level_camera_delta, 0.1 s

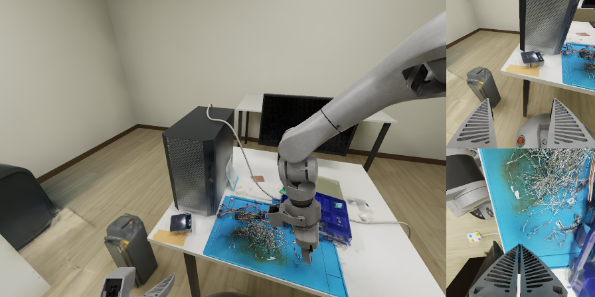R 265 584 314, 26 96 -13, 41 1 91, 1. L -209 574 261, -2 65 76, 100 1 2, 119. Base. Camera 641, 0 50 87, 100 0 0

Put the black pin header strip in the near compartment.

R509497506500490501499 L500500500500500500500 B500500500
